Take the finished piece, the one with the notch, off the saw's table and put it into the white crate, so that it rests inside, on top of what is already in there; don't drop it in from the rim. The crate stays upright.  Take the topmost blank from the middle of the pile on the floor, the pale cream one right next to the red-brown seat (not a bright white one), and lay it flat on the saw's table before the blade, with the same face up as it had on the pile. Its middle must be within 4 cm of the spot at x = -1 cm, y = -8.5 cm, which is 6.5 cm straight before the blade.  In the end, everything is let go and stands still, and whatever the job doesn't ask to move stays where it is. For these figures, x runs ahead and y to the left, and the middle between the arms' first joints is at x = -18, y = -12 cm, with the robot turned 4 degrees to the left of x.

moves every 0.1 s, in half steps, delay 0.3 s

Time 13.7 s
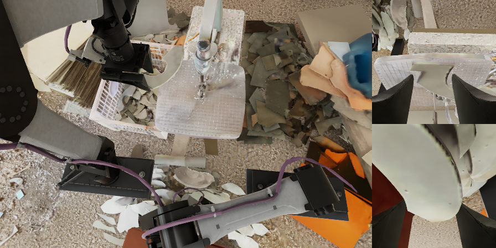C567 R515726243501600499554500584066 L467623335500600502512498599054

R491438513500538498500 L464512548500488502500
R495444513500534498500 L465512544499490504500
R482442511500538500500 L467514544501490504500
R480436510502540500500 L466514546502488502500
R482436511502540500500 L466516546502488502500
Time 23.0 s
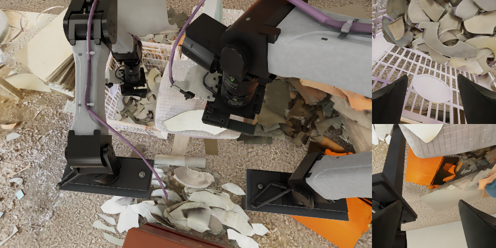C567 R530613301507599510531488594077 L444703375476597498480497598070

R532490492 L489452522508500510500
R530492492 L489466516505500507500
R529492489 L488474510503500505500
R526492491 L489474512505500505500
R524494491 L489474514505500505500
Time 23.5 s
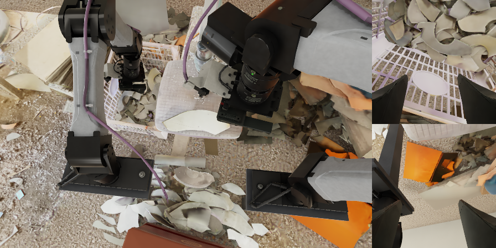C567 R537609300507599510531488594077 L444697376473596498481497598070

R524494491 L489474514505500505500
R524494491 L491476516505500503500
R520496490 L494482511
R514498491 L495492503
R510500490 L497500495
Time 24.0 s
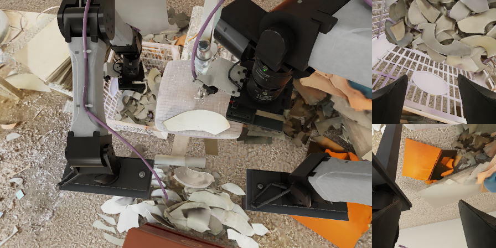C567 R540608300507599510531488594077 L443695377471596499481495598070

R508502489 L499504494
R508502489 L501502496
R508502489
R505502493
R503502495
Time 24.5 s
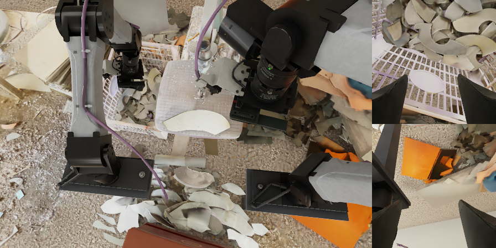C567 R542607300507599510530488595077 L443694377471596500481494598070

hold
hold
hold
hold
hold
